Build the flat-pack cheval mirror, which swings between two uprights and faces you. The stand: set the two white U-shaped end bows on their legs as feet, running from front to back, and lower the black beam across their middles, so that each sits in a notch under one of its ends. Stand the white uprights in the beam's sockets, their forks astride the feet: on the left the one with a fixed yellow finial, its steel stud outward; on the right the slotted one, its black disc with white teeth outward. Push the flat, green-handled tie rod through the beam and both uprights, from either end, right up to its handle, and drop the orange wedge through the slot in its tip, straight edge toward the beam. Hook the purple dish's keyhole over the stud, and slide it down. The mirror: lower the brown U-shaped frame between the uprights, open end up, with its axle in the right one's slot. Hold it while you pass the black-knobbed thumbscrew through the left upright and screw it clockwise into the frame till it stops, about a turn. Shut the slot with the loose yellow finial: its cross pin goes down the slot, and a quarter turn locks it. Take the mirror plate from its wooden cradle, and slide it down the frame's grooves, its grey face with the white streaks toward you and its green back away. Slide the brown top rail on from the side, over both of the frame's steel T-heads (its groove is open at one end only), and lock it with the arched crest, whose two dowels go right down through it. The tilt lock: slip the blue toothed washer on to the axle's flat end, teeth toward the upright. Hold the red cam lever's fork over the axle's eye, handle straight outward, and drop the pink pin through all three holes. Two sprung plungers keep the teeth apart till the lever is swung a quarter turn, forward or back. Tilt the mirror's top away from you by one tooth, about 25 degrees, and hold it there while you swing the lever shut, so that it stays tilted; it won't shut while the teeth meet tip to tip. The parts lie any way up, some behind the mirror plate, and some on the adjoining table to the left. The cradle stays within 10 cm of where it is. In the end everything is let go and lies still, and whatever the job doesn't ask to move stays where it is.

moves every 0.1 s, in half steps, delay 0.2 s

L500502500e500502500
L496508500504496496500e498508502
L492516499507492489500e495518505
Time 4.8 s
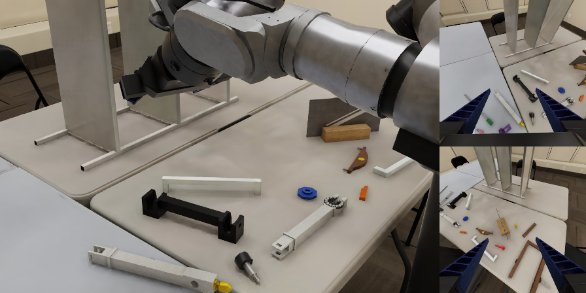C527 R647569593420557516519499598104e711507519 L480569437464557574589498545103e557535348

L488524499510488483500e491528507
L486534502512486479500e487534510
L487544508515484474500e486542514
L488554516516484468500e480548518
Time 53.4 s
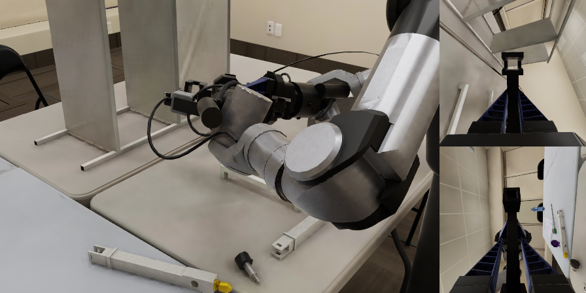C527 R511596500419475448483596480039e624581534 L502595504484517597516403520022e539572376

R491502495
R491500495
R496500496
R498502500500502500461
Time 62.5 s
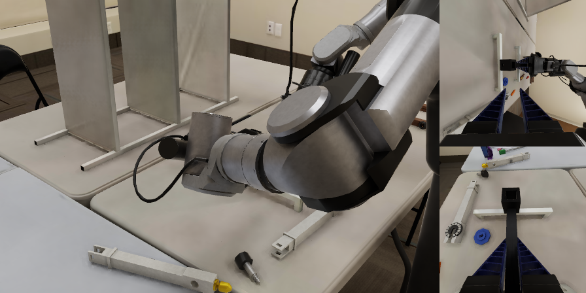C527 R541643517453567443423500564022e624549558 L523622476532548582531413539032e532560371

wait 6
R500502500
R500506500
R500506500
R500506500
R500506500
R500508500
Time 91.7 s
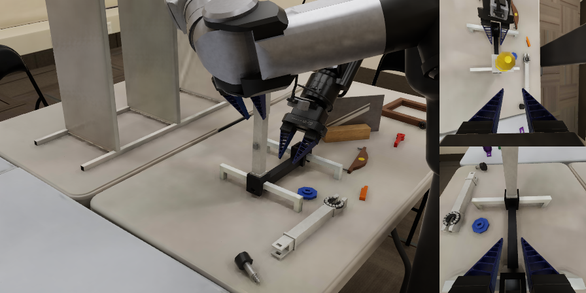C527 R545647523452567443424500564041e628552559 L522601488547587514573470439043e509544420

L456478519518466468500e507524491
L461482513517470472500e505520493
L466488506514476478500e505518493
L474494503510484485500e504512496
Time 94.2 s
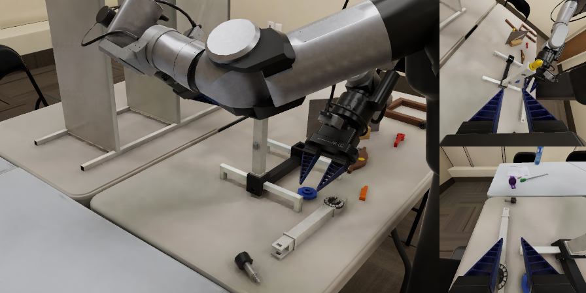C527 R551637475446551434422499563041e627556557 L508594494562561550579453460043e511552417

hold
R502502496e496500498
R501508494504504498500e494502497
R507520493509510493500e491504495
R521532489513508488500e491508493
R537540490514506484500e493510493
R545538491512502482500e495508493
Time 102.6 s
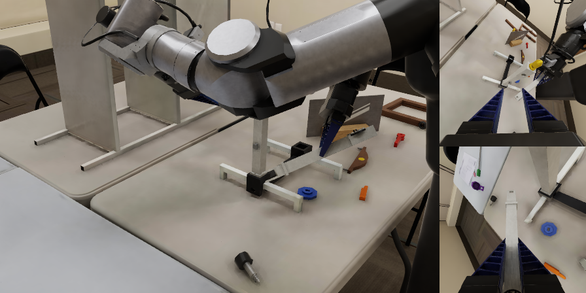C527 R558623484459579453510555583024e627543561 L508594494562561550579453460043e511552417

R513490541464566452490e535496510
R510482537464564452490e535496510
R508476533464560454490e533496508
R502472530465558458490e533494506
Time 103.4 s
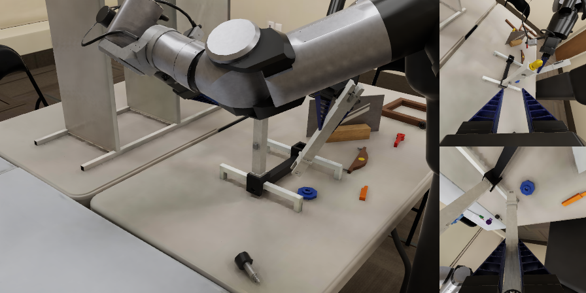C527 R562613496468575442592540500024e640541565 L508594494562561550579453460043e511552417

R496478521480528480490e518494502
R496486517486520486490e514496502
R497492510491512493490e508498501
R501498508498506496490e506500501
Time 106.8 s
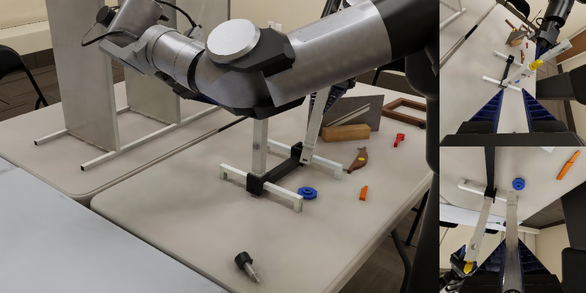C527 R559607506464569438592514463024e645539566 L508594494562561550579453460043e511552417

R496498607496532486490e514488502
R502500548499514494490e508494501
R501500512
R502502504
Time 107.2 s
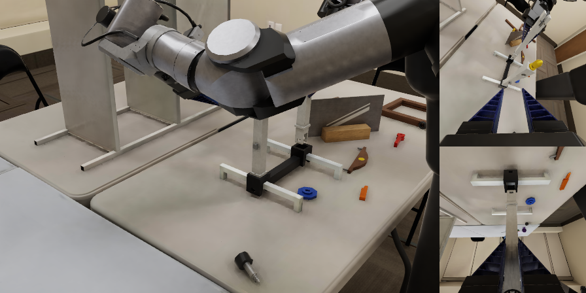C527 R556607535456574449577501436024e649536566 L508594494562561550579453460043e511552417

R502502504
R502502504
R502502504
R502502504
R502502502
R504502502
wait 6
R502504500
R502506502
R500506502
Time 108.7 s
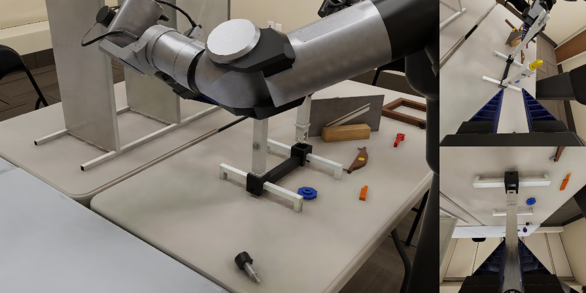C527 R556608536456574449576501435024e649536566 L508594494562561550579453460043e511552417

R500508502
R500506500
R500506502
R500508502502500502490
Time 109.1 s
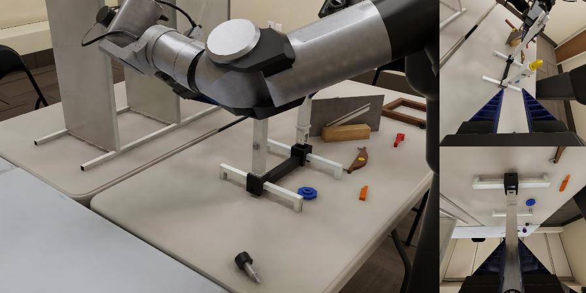C527 R556609536456574449576500435024e650536566 L508594494562561550579453460043e511552417

R500508502
R500508502
R500506502
R498504502
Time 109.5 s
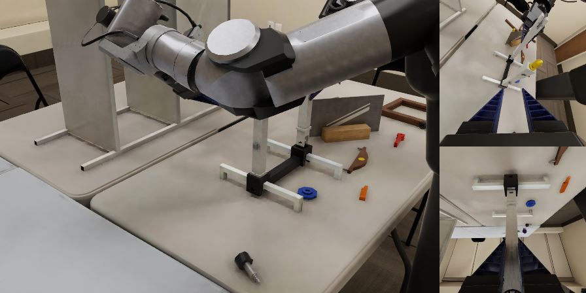C527 R557610536456574449577501436024e650537566 L508594494562561550579453460043e511552417

hold
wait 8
R500500500500502498490
R500502500
R500504498
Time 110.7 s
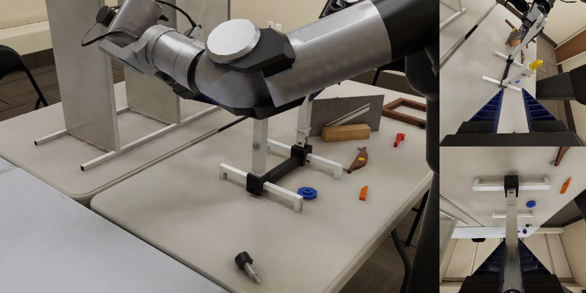C527 R557611536456574450576501435024e650537566 L508594494562561550579453460043e511552417

R500506498
R502506500
R502508500
R500506500
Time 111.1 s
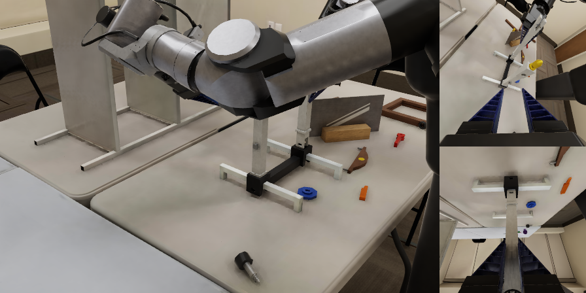C527 R557612536456574450576501435024e649537566 L508594494562561550579453460043e511552417

R500506500
R500508500
R502508500
R502508500
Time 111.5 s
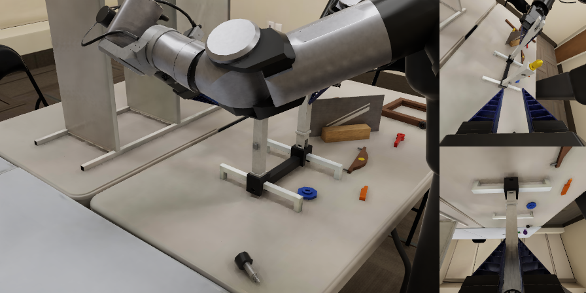C527 R557613536456574450576501435024e649538566 L508594494562561550579453460043e511552417

R500508500
R500508500
R500508500
R500508500
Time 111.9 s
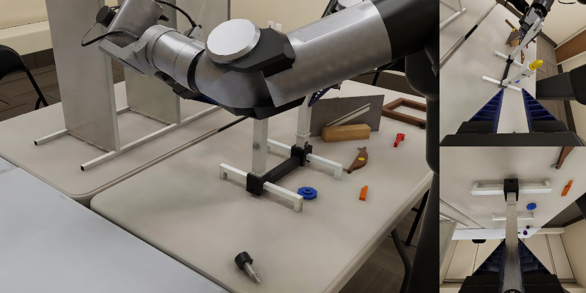C527 R557615536456574450576501435024e649539566 L508594494562561550579453460043e511552417

R502508500
R502506500
R500508500
R500508500
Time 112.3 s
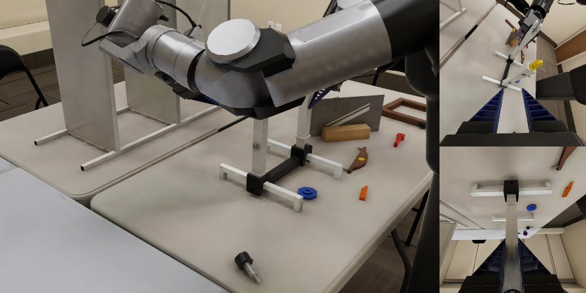C527 R557616536456574450576501435024e649540566 L508594494562561550579453460043e511552417

R500506500
R502506500
R502508500
R500508500
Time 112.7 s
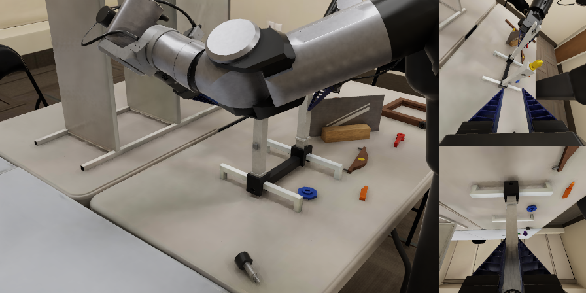C527 R557617536456574450576501435024e648541565 L508594494562561550579453460043e511552417

R500508500
R500508500
R500508500
R502508500
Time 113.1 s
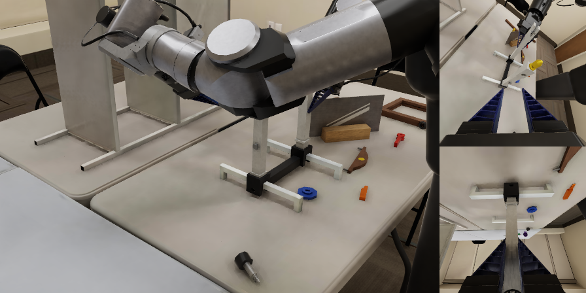C527 R557619536456574450576501435024e648541565 L508594494562561550579453460043e511552417

R502508500
R500508500
R500508500
R500506500
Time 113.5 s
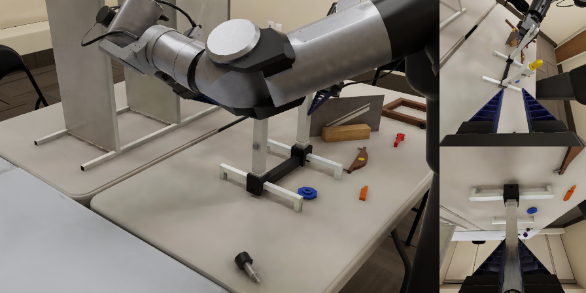C527 R557621536456574450576501435024e648542565 L508594494562561550579453460043e511552417

R500506500
R500506500
R502508500
R502508500
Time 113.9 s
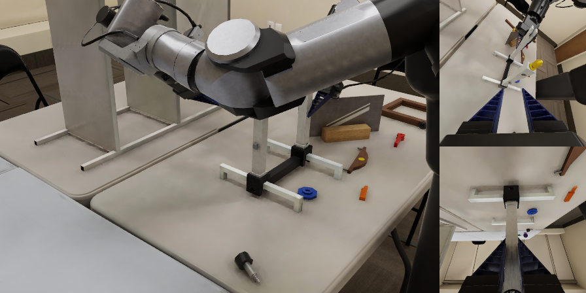C527 R557622536456574450576501435024e647543565 L508594494562561550579453460043e511552417

R500504500
hold
hold
hold
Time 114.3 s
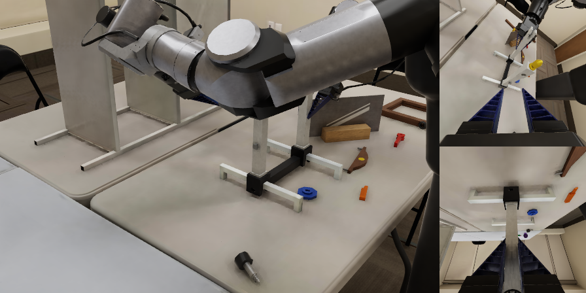C527 R557623536456574450576501435024e647544565 L508594494562561550579453460043e511552417

hold
hold
R500500500500500500520
R500500500500500500520
R500500500500500500516
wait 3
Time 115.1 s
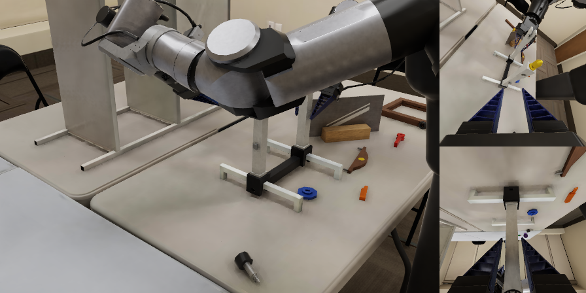C527 R557623536456574450576501435043e648544565 L508594494562561550579453460043e511552417

hold
R509486509
R518470520
R521462524
R521462522
R513476511
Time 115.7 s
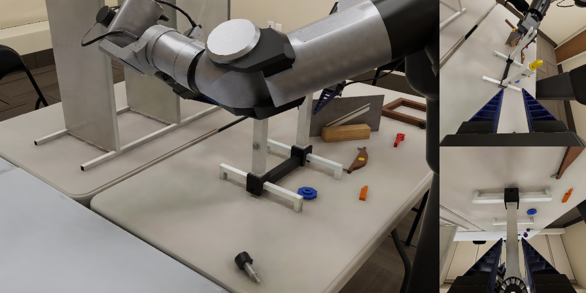C527 R558620539456575450575501434043e649542565 L508594494562561550579453460043e511552417

R504492502
R502498496
hold
hold
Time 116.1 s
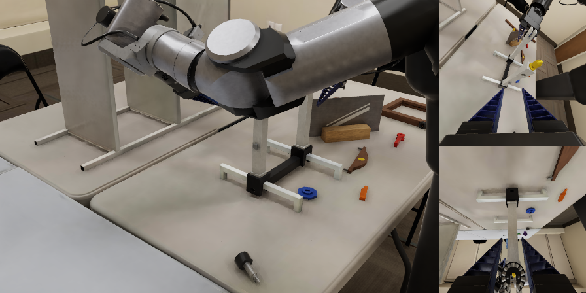C527 R561616542456574450576501435043e652539566 L508594494562561550579453459043e511552417

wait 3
L500500502e500502500
L498502502500498498500e500502500
L496502500496494498500e502502500
L492502501494490499500e502504498
L492504503494490497500e502506500
L490508503492488497500e502506502
L488508503489484495500e502506500
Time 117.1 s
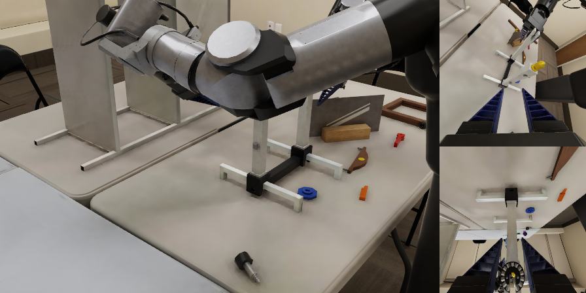C527 R561616541456574450576501435043e652539566 L507594494560561551580451464043e512552417

L486506504487480495500e504508500
L484508504485478496500e504510502
L482508504487478493500e504510502
L478508505487474491500e504510502
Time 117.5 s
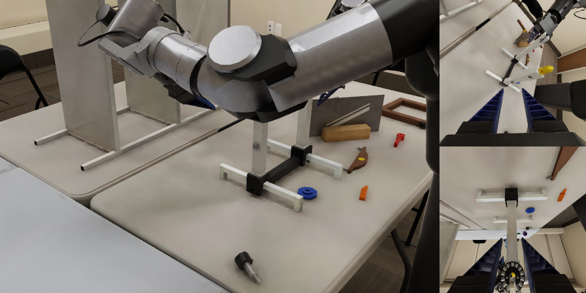C527 R561616541456574450576501435043e652539566 L504596495555564553582446481043e512554417

L476510503485470492500e504512500
L474510503483468492500e506512499
L472510503483466490500e506512501
L468510502485464490500e506514501
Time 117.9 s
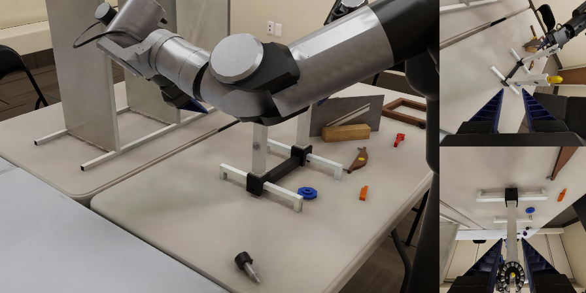C527 R561616541456574450576501435043e652539566 L500598496548568556580440504043e513556417

L466512500484460488500e508516499
L464510498484458488500e508516499
L459510495484456486500e508516499
L457510493484452486500e508516499
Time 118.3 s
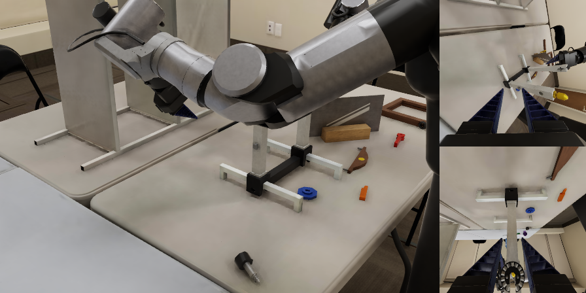C527 R561616541456574450576501435043e652539566 L494600496539571559571436531043e514558418

L456514489486450484500e510518497
L454514487488448483500e510518497
L452514482486444482500e510518497
L451514478487444479500e510516499
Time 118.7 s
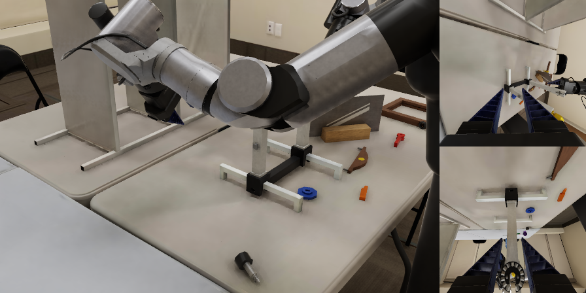C527 R561616541456574450576501435043e652539566 L484603495525575561547435560043e516562418

L451516474489442479500e510518497
L450520468489440479500e512518497
L449520464491438479500e512518497
L449520460493436477500e512518497
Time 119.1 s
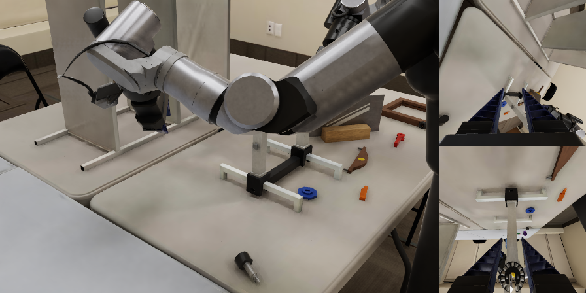C527 R561616541456574450576501435043e652539566 L472607489508579560500439580043e518566417

L450522453493436477500e512518497
L453524447495436476500e514518496
L455526443497434476500e513520494
L458530436497434476500e513518494
